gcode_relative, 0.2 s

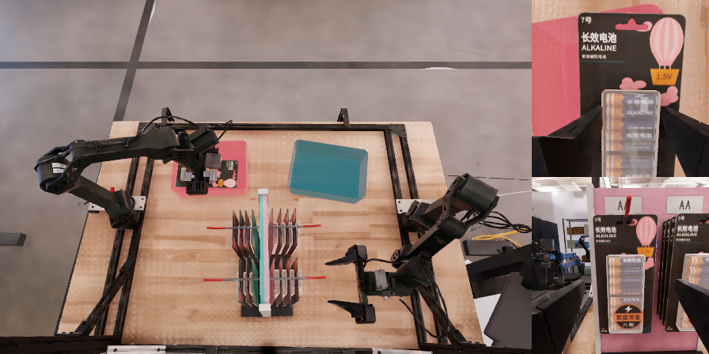R -213 -150 224, -2 98 17, 100 2 0, 79. L 129 190 117, 13 -27 -95, -99 2 -14, 50. Camera -312 -7 1026, 42 2 -91, 1 -100 -1

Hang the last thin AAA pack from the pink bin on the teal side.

T1 G91 G1 X1.0 Y-10.9 Z0.8 A-0.3 B0.0 C0.1 S79.8
T2 G91 G1 X-11.2 Y0.3 Z4.7 A-1.2 B-2.0 C-0.4 S8.6
